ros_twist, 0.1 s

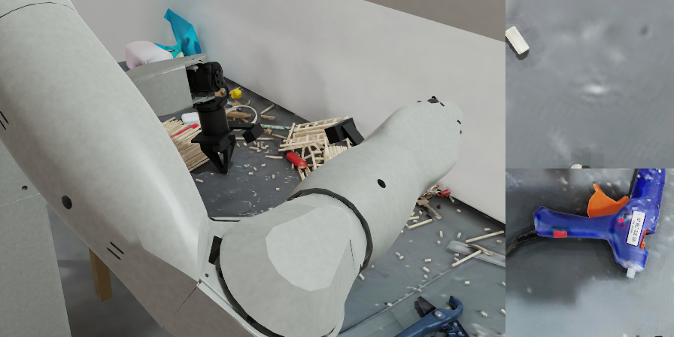R 476 -284 159, -9 57 -82, 99 16 0, 46. L 523 142 13, 9 -15 -98, -87 -50 -1, 4. Camera -136 -877 703, 51 70 -49, 81 -59 0

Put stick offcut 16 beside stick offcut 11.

right_twist: {linear: {x: 0.000, y: 0.000, z: 0.000}, angular: {x: 0.00, y: 0.00, z: 0.00}}
right_gripper: {position: 0.046}
left_twist: {linear: {x: -0.007, y: -0.007, z: 0.045}, angular: {x: -0.03, y: 0.03, z: -0.01}}
left_gripper: {position: 0.000}
